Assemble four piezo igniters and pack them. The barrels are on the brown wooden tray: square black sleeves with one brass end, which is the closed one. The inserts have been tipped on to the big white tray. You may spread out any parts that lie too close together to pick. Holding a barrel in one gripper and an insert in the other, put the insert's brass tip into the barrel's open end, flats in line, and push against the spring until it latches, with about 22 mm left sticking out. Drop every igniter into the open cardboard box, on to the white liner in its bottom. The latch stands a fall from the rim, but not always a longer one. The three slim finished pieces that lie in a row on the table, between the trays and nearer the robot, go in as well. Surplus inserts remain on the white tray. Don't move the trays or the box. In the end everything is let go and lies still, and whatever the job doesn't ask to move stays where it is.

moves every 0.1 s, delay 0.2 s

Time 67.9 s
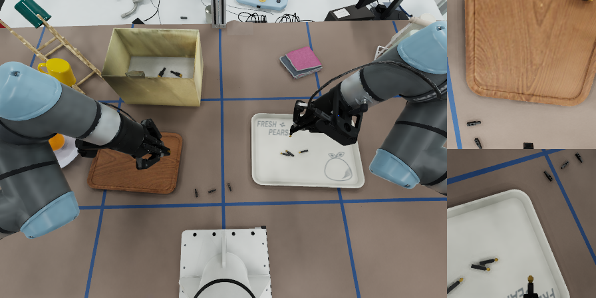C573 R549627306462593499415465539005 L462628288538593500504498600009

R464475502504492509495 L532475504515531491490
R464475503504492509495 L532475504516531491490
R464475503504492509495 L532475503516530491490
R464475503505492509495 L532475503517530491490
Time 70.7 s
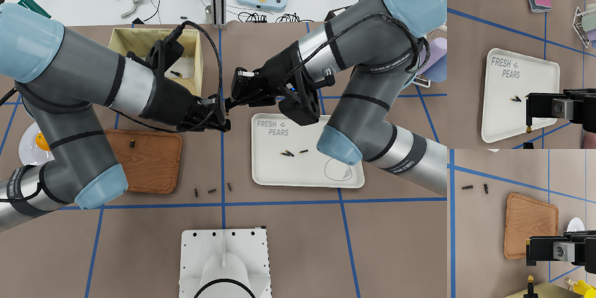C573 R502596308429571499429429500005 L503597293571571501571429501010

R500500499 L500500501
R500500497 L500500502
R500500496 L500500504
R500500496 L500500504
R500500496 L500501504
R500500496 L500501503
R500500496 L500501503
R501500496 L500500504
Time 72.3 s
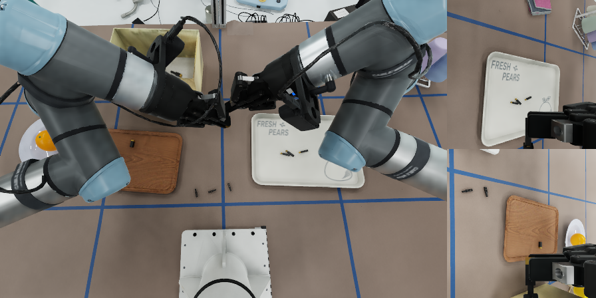C573 R502596305429571500429429500005 L503597296571571501571429501010

R500500497 L500499502
R500500498 L500499502
R500500498 L500499502
R500500498 L500499502
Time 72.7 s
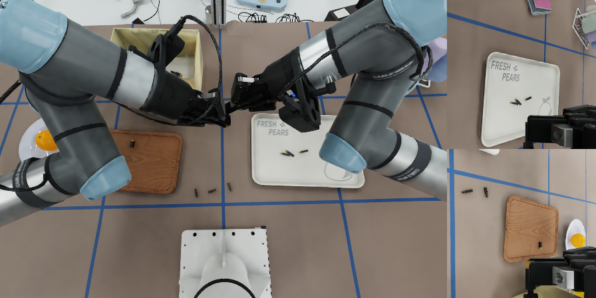C573 R502596305429571500429429500005 L503597296571571500571429501010

R500500498 L500499502
R500500498 L500499502
R500500498 L500499502
L500499502
R500500499 L500499502
R500499499500499500514 L500499502
R501499499500499500512 L500499502
R508492499500499500512 L500500502
R515484499500499500512 L500500502
R515485500
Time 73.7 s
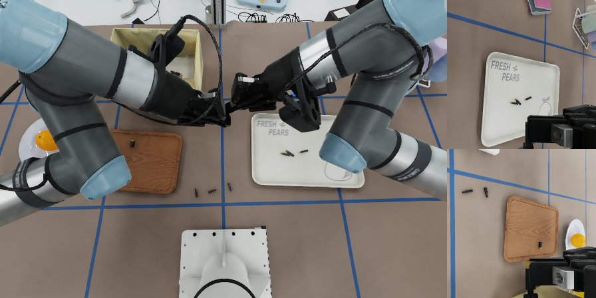C573 R502596304429571499429429499016 L503597297571571501571429501010

R513488501
R509493501
R505496501
R503498501
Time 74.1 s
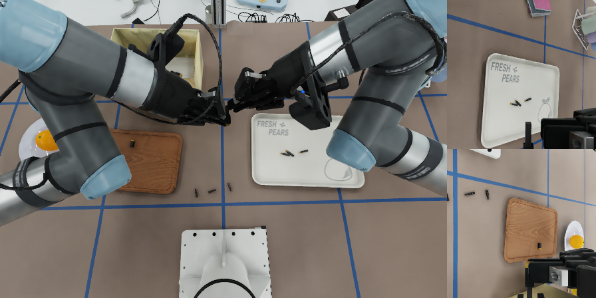C573 R505593304429571499429429499017 L503597297571571501571429501010

R502499501
hold
hold
hold
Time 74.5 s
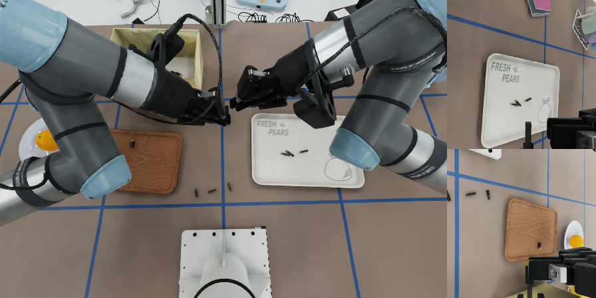C573 R506592305429571499429429499017 L503597297571571501571429501010

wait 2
R502504500498502499500
R508515502495507496500
R520532504489514492500
R534552505483523487500
R550571505478532482500
R567588504474541477500
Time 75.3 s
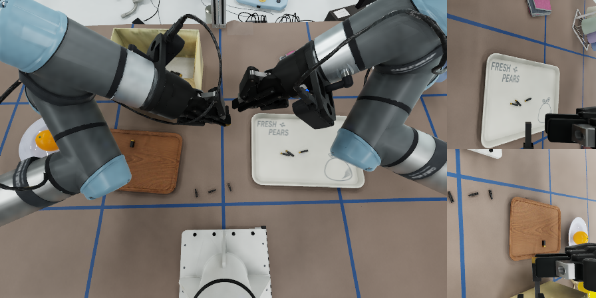C573 R509597306432574500427432508017 L503597297571571501571429501010

R584600501472548473500
R569579499478538478500
R580582495478541476500
R590582491480544474500
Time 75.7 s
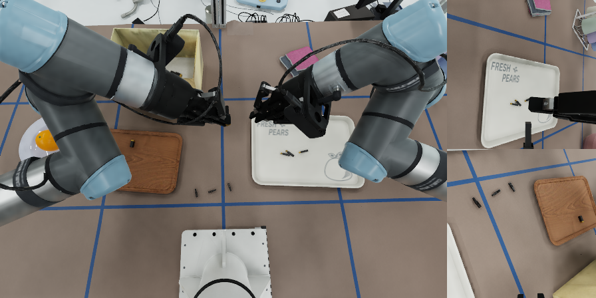C573 R525618307449586504425453546017 L503597297571571501571429501010

R603587487480549471500
R584568488485539476500
R589564485487539476500
R589558482490538476500
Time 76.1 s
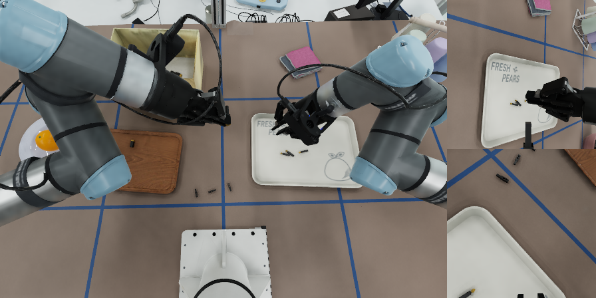C573 R546637306470595503440478577017 L503597297571571501571429501010

R590554481491537476500
R583546481493533478500
R565534485495525483500
R544522489497517489500
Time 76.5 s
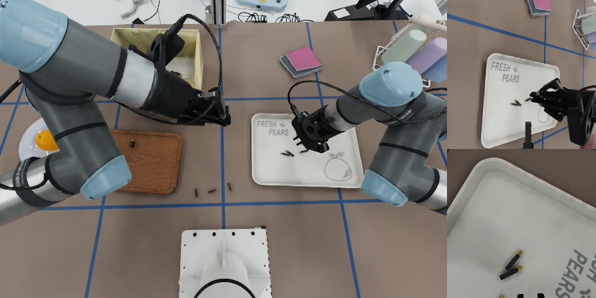C573 R567651302490599502464495593017 L503597297571571501571429501010

R526513493499510493500
R514507496499505496500
R507504497
R503502498
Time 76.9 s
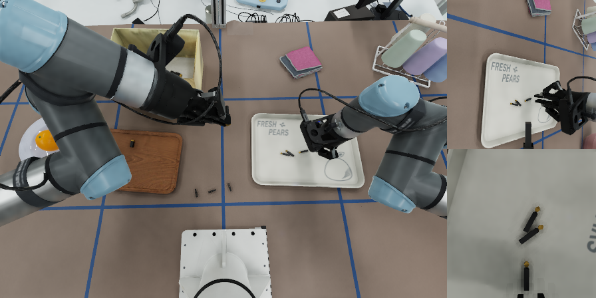C573 R577656300499600500477500597017 L503597297571571501571429501010

R501501499
hold
hold
hold
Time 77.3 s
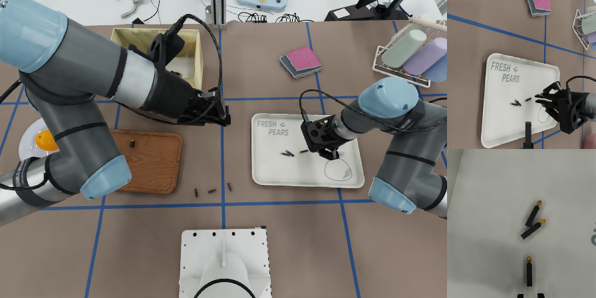C573 R578656300500600500478500598017 L503597297571571501571429501010

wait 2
L498502505500499501490
L493509520498496505490
L483519542496490511490
L470531569493482517490
L455539594490475523490
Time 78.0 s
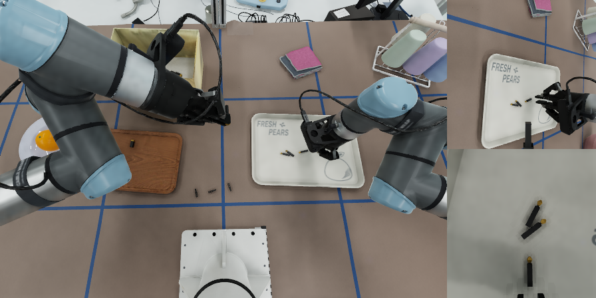C573 R578656300500600500478500598017 L502598299569572501572431503010

L438542614488467528490
L447532593490473523490
L433528601488468525490
L419522605487463526490
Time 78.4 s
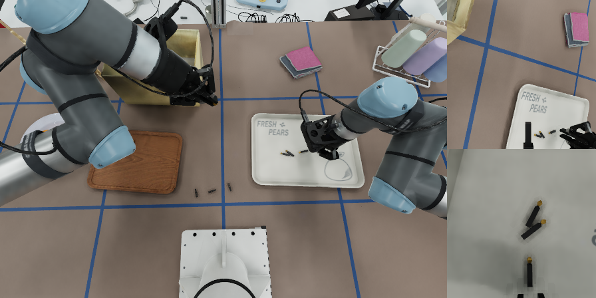C573 R578656300500600500478500598017 L491607321553585508581447524010

L432515584489470521490
L418509590488465522490
L407502589487461523490
L424499569489469518490
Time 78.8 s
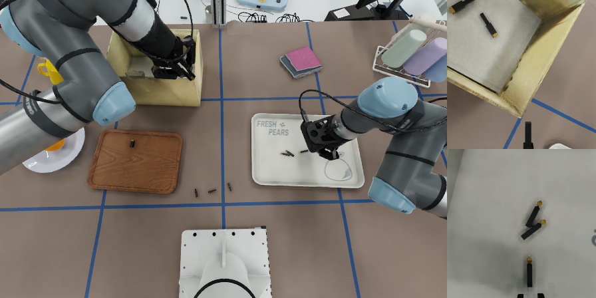C573 R578656300500600500478500598017 L474612344533594510580467550010

L416493569488465518490
L414487562488465517490
L413482558489464517490
L420480549490467515490
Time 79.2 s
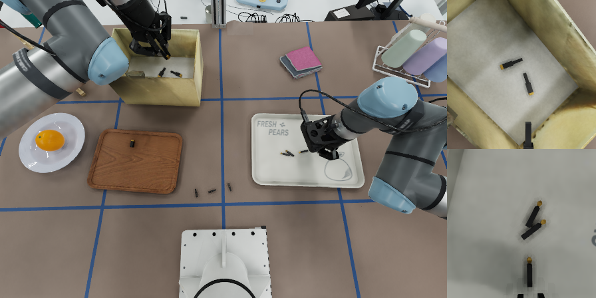C573 R578656300500600500478500598017 L454612361515599507566485574010

L437483536492474511490
L458487523495482507490
L475492513497490504490
L487496507498494502490
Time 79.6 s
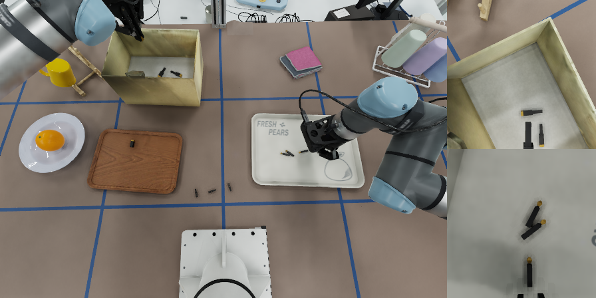C573 R578656300500600500478500598017 L436608372502600501546498589010

L493498504499497501490
L496499502
L498499501
hold
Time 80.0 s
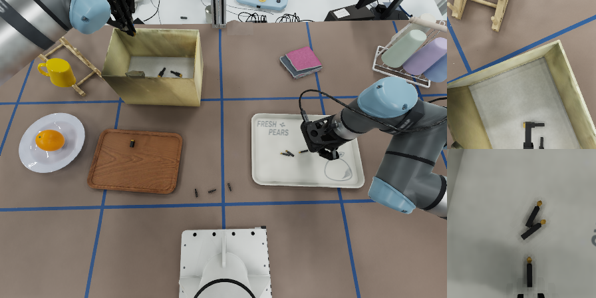C573 R578656300500600500478500598017 L433607374500600500542500591010

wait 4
L500505500
L500510500
L500515500
L500519499
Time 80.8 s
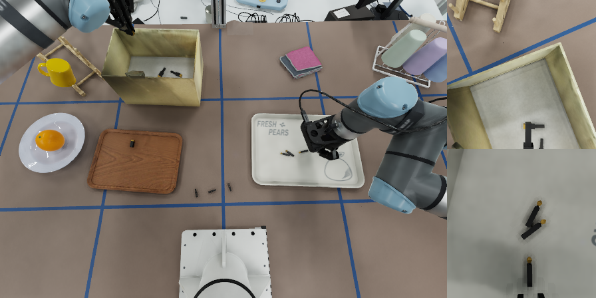C573 R578656300500600500478500598017 L433607374500600500541500591010

L500522499
L500523499
L500524499
L500524499
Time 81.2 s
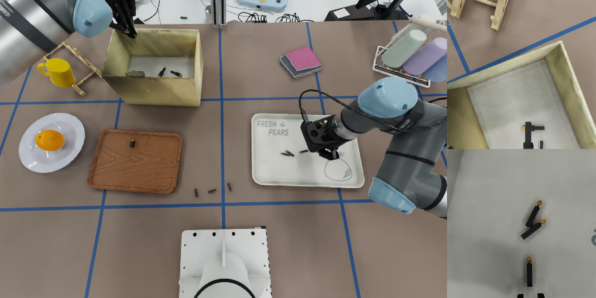C573 R578656300500600500478500598017 L433611374500600500541500591010

L500524498
L500523498
L500523498
L499523498
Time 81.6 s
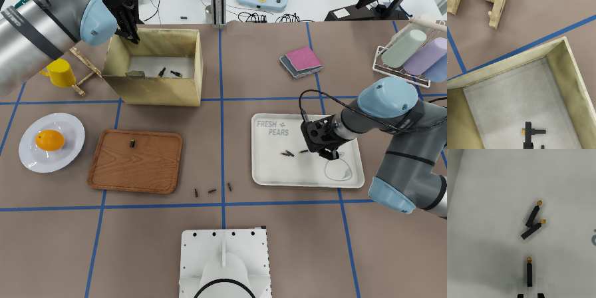C573 R578656300500600500478500598017 L433616374500600500541500591010

L499523499
L499524499
L500524499
L500524498
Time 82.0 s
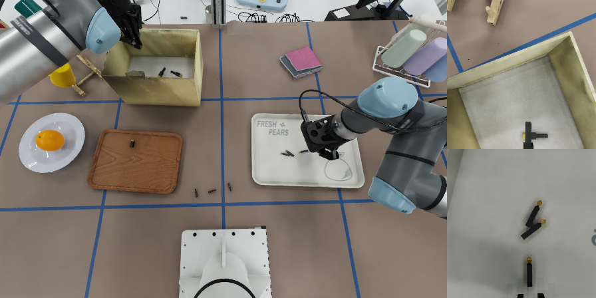C573 R578656300500600500478500598017 L433621374500600500541500591010

L500518498500500500514
L500512498500500500510
L500507498500500500510
L500503499500501500510
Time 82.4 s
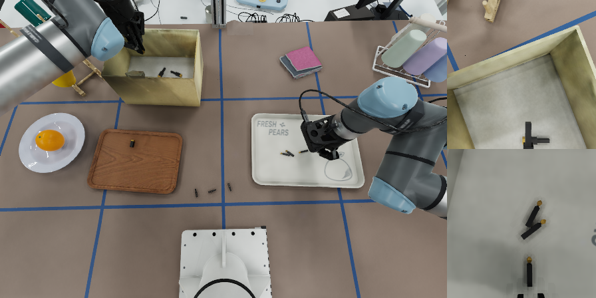C573 R578656300500600500478500598017 L433625374500600500541500591010

L498496490500497501500
L496491482500494501500
L492480464500487500500
L489470450500481500500
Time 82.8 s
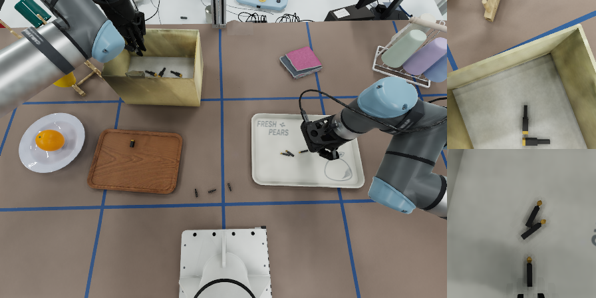C573 R578656300500600500478500598017 L433625373500600500540500592019

L486463438499476500500
L484458430499473500500
L483456426499471500500
L483455424500471500500
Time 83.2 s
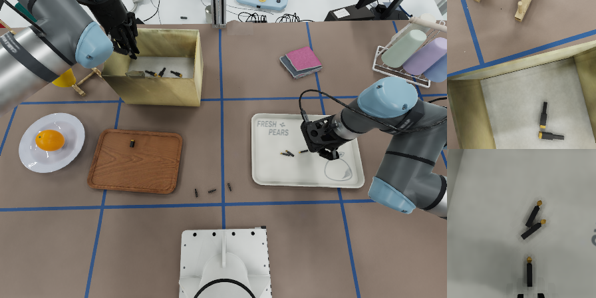C573 R578656300500600500478500598017 L430617362500600500524500597019

L485460433500474500500
L487466443500478500500
L491477460500485500500
L494486475500491500500
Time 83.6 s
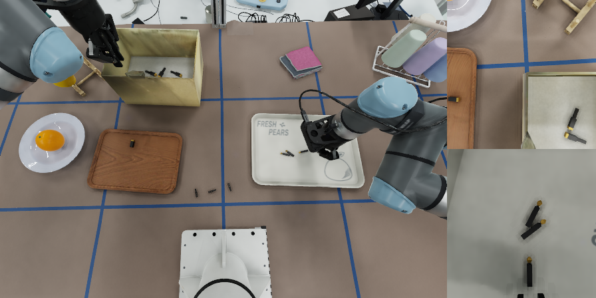C573 R578656300500600500478500598017 L427607345500600500501500600019

L497493486500495500500
L498498492
L499500496
L500501497
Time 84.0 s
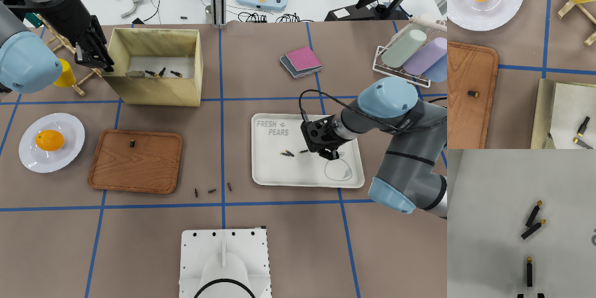C573 R578656300500600500478500598017 L425603339500600500493500600019

L500501498
hold
hold
hold
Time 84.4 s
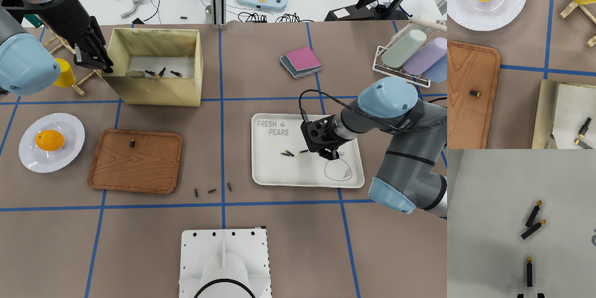C573 R578656300500600500478500598017 L425603339500600500493500600019

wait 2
L500501500
L500504499500497500500
L500509498500494500500
L499516496500490500500
L499522493500485500500
L499529491500481501500
L498534488500477501500
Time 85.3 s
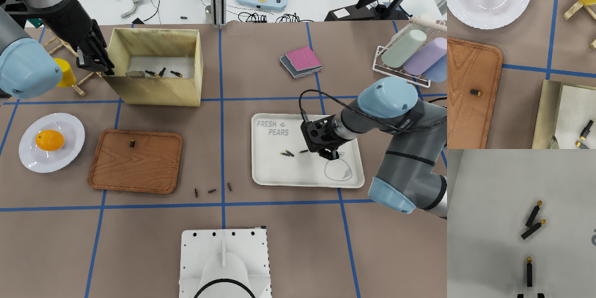C573 R578656300500600500478500598017 L425606338500600500487500599019

L498539486500473501500
L497543483500470500500
L497547481500467500500
L496549479500465500500
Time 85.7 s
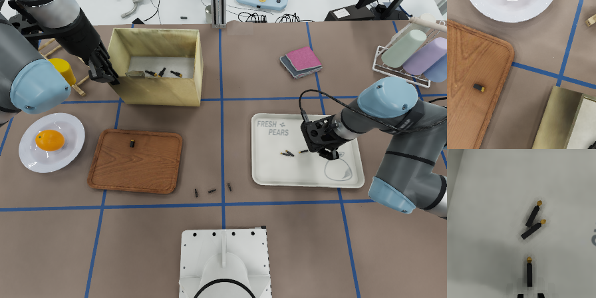C573 R578656300500600500478500598017 L425614335499600500468500595019

L495551477500463500500
L494552475500462500500
L494552473500461500500
L493551472500461500500
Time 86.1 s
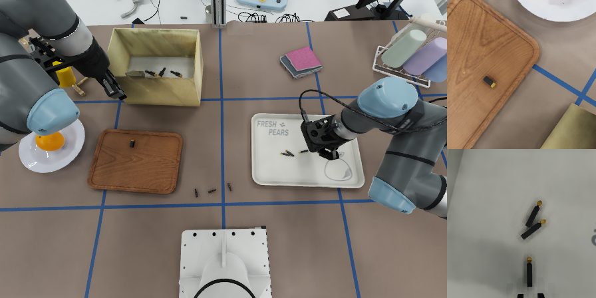C573 R578656300500600500478500598017 L424626330499600500442500581019

L493550471500462500500
L492548470500463500500
L492546470500464500500
L492543471500466500500
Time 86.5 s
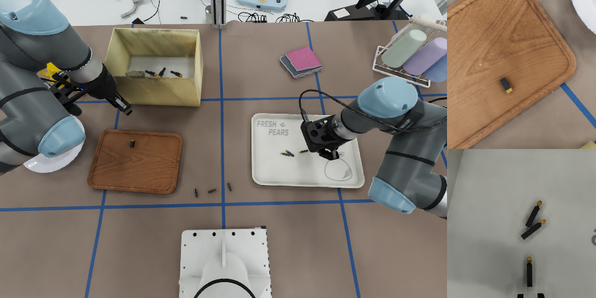C573 R578656300500600500478500598017 L423638323499600500419500558019

L492539473500468500500
L492535475500471500500
L492530477500474500500
L493525480500478500500
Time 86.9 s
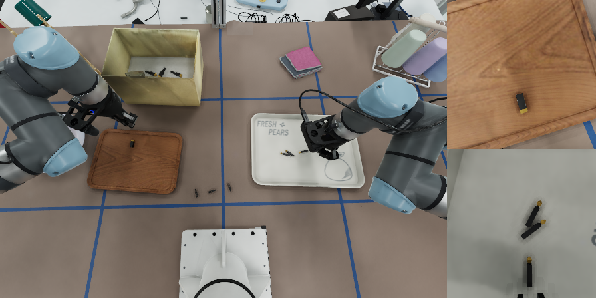C573 R578656300500600500478500598017 L421648316500600499406500534019

L494520484500482500500
L496514489501487500500
L498509493501491500500
L499505496500495500500
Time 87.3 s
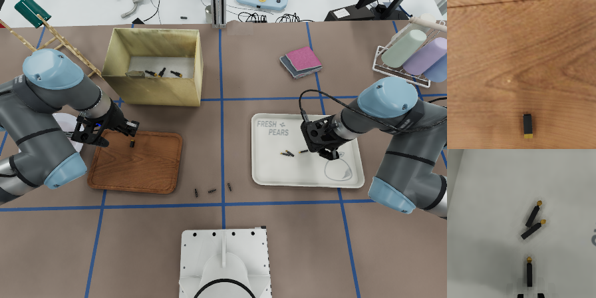C573 R578656300500600500478500598017 L420654311500600499401500516019

L499503498
hold
hold
hold
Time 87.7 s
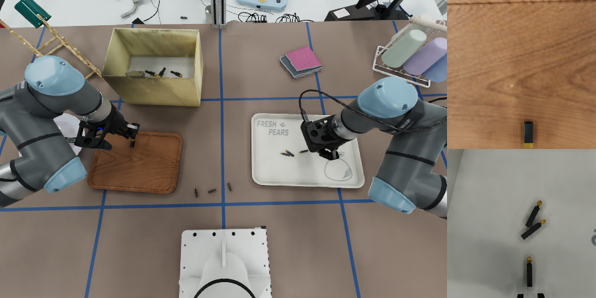C573 R578656300500600500478500598017 L419655310500600500401500512019

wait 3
R498503499 L499504497
R495506499 L498507493501501500500
R493509498 L498510490
R491512498 L498511488
R490512498 L499510491
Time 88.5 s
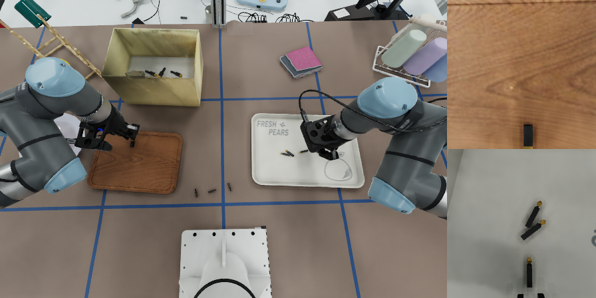C573 R578657299500600500478500598017 L419657309500600500401500512019

R491512498 L500509494
R493510498 L500508496
R495509499 L500507498
R497507499 L500506499
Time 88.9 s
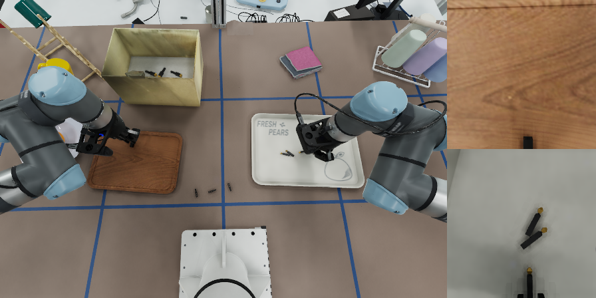C573 R575659299500600500478500598017 L419659307500600500401500513019

R498505499 L500504499
R499503499 L500503500
R500502500
R500501500500499500487 L500500500500500500488
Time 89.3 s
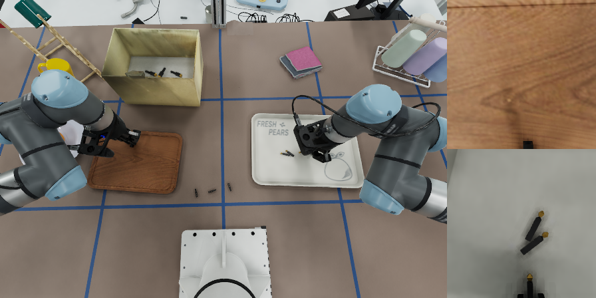C573 R575661299500600500478500598017 L419660307500600500401500513019

R500501500500499500487 L500500500500500500488
R500500500500499500487 L501499500500500500488
R500499500 L501498500
R500498500 L501497500
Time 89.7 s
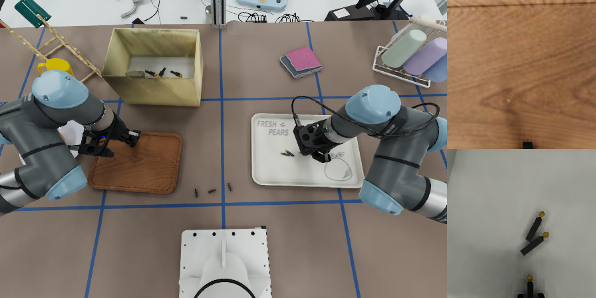C573 R575661299500600500477500597005 L418661307500600500401500513010

R500496500 L501496500
R500491500500500500495 L501491500500500499490
R500486500500500500495 L500487500500500499490
R497485501500499501495 L504485500500504498490
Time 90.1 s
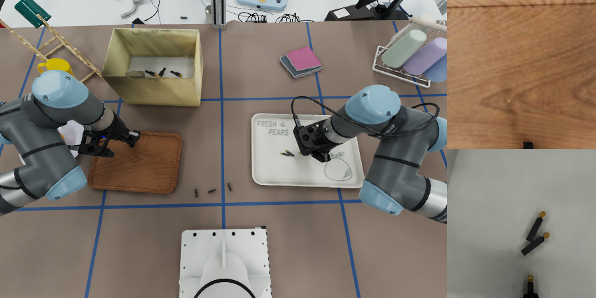C573 R575661299500600500477500597005 L419660307500600500401500513009

R494485501500497502495 L507485499500508498490
R487483502501493504495 L515483498500516496490
R482481503501490506495 L521480497501523494490
R477478504501488508495 L527478496501528493490
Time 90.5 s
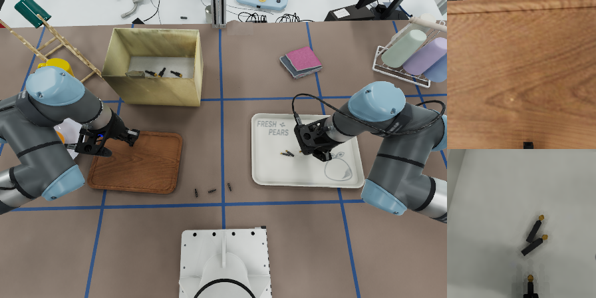C573 R574657299499600500475500597005 L420657307501600500401501517009

R474476505501487509495 L531476496502531492490
R472475505501486509495 L533475495503533491490
R472474505501485509495 L533475495503533491490
R471474505502485509495 L534475495504534491490
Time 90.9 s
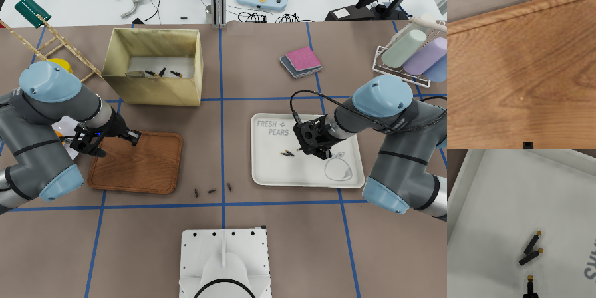C573 R568653299493600500465498594005 L426652306507600500408506539009

R471474505502485509495 L534475495504534491490
R471474504502485509495 L534475495505534491490
R471474504503485509495 L534475494506534491490
R471474504503485509495 L534475494506533491490
